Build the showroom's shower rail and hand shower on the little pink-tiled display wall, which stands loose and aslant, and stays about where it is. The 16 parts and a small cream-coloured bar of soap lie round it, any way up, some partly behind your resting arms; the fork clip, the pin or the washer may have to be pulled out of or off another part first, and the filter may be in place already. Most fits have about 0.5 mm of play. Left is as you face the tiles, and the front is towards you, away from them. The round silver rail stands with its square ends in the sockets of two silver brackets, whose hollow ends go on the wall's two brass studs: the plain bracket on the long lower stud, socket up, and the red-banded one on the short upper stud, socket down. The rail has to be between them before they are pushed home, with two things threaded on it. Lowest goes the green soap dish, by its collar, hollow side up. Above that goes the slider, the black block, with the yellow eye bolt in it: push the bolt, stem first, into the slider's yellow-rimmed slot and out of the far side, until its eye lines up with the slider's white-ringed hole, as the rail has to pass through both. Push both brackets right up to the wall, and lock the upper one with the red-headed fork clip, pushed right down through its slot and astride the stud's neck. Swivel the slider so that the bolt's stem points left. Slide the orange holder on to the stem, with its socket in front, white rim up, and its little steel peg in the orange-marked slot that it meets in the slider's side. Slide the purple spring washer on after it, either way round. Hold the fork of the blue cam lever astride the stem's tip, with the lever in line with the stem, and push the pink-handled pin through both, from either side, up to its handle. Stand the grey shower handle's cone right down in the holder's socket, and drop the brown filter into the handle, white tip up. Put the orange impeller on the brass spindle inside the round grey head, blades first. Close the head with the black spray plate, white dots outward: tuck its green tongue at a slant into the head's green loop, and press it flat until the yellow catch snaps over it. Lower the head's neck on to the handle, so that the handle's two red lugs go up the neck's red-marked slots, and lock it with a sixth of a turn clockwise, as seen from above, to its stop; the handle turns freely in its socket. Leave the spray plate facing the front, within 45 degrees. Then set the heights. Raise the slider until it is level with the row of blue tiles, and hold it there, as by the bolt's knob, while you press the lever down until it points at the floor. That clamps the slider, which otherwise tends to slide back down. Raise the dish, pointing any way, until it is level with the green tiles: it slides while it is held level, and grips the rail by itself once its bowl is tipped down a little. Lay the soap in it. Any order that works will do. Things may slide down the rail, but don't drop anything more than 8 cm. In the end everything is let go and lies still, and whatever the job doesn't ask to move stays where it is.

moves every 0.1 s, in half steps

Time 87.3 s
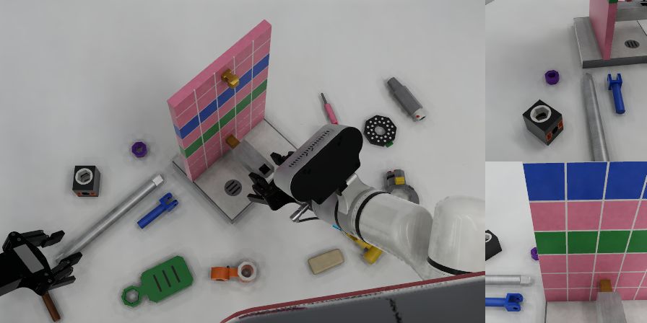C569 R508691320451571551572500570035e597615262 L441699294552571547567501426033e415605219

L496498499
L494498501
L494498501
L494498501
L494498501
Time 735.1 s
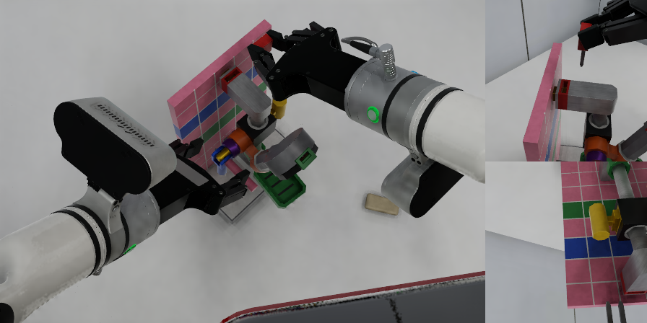C569 R505634333440550563426497432019e608597280 L494654308549566556579493440058e430616217

R494496499
R494496501504498499490e493526483
R494496499e491530478
R494500497
R494498497500500500490
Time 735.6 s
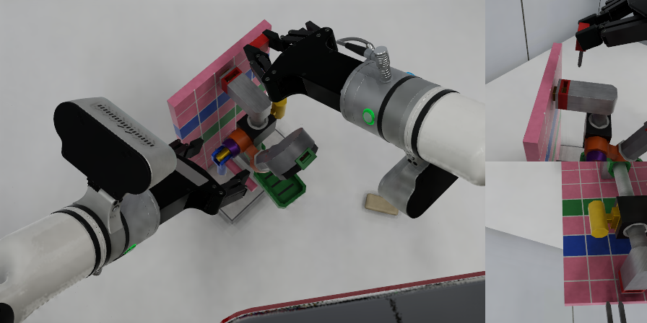C569 R504633333440549563427499432020e606600277 L494654308549566556579493440058e430616217

R496496499
R496496499e496516487
Re496516485
hold
hold
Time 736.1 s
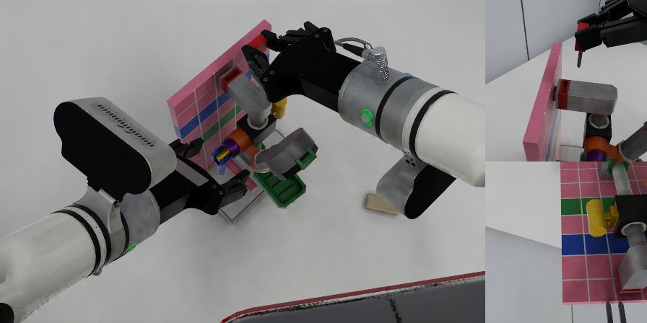C569 R504633333440549563427499432020e605602276 L494654308549566556579493440058e430616217

hold
hold
R492496499
R485492495
R479488494
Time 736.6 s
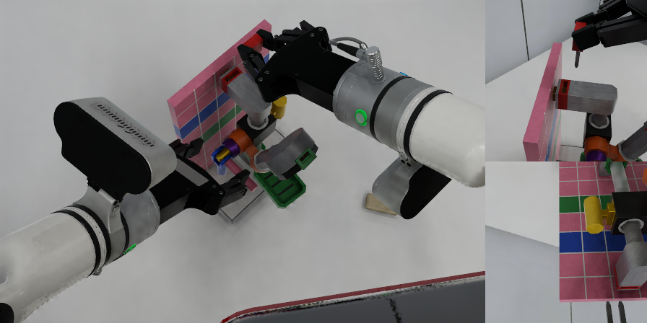C569 R502632333440549563427499432020e603603277 L494654308549566556579493440058e430616217

R481488495e477522492
R483490495e478524488
R483496493
R485496493
R488494496
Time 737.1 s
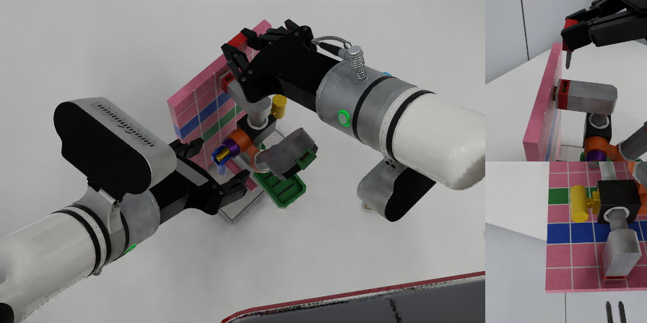C569 R498630331440549563427499431020e598606276 L494654308549566556579493440058e430616217

R492500499
R494506499e493518483
R494510499e491522478
R494510499
R496504499
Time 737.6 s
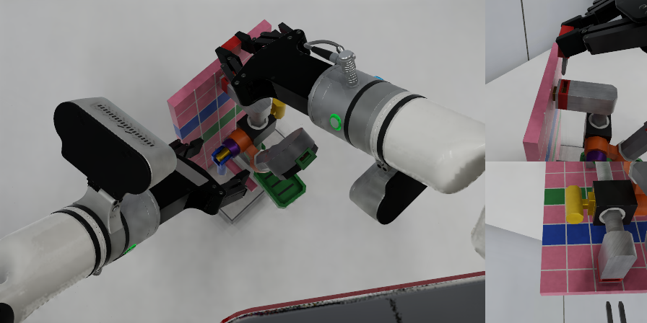C569 R497631331440549563427499431020e596609274 L494654308549566556579493440058e430616217

R500504500
R500508500
R500508500e497516479
R500508500e496520475
R498508498
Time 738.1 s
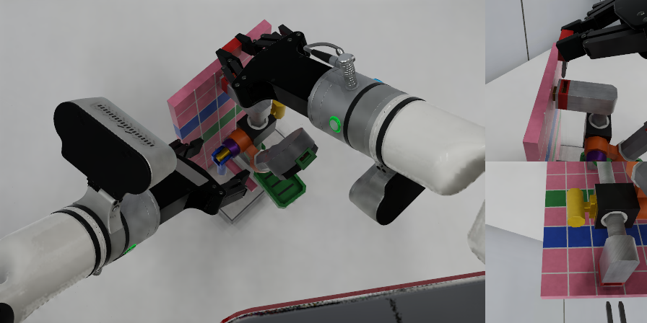C569 R497633331440549563427500431020e596611271 L494654308549566556579493440058e430616217

R498508500
R500508500
R500510500
R500510500e496516477
R500508500e494518475
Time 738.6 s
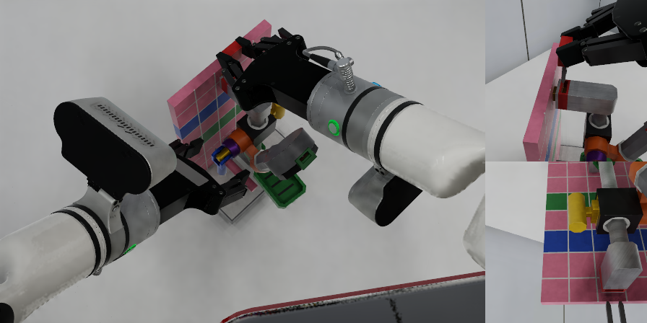C569 R497634331440549563427500431020e595613269 L494654308549566556579493440058e430616217

R498508498
R498504500
hold
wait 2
R500504500500496498490
R500504502501494496490
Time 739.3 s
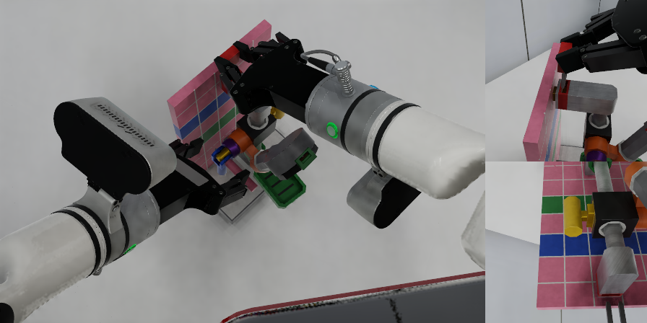C569 R497635331439549562428500430020e595614268 L494654308549566556579493440058e430616217

R501506504
R502504502e493508491
R502506500e492512485
R500506500
R498504500
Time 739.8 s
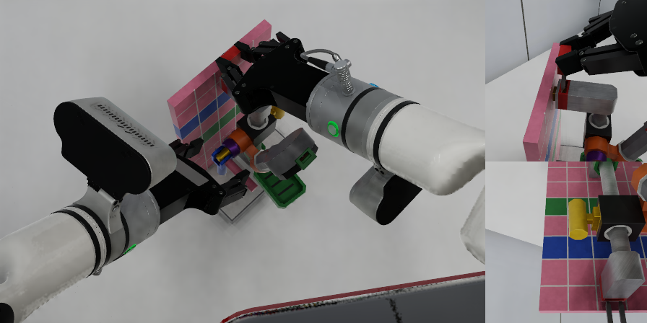C569 R497636331439550562429501430020e595614267 L494654308549566556579493440058e430616217

R500504500
hold
R500504500
R500504500e494508489
R500506498e492510487
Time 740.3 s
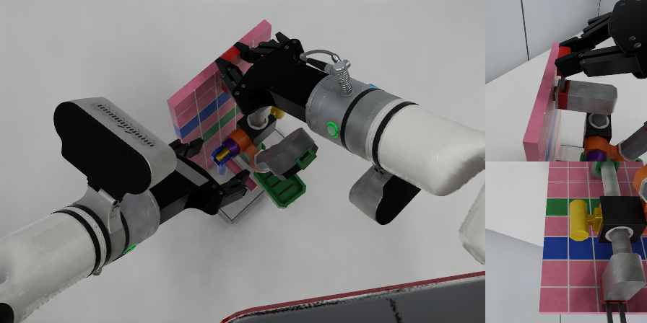C569 R497637331439550562429501429020e594615266 L494654308549566556579493440058e430616217

R500506498
R500504500
R500504500
R500504500
R500504500
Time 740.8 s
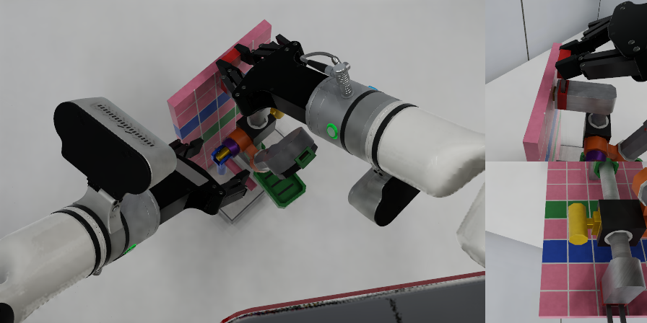C569 R497638331439550562429501430020e594616264 L494654308549566556579493440058e430616217

hold
R498502500
R498502502e491506492
R498502502e491506492
R497502504
R497502504
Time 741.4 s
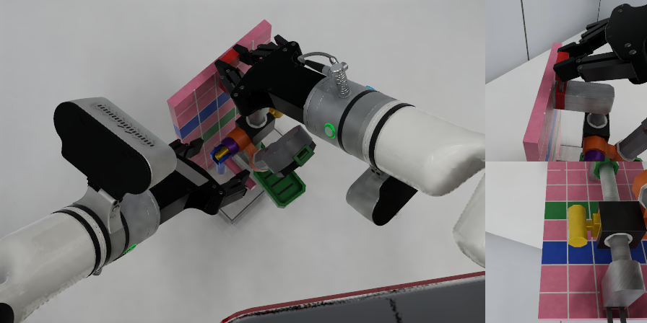C569 R496638332439550562429501430020e593616264 L494654308549566556579493440058e430616217

R495498503
R495496503
R497498504
R500500500
R500500500
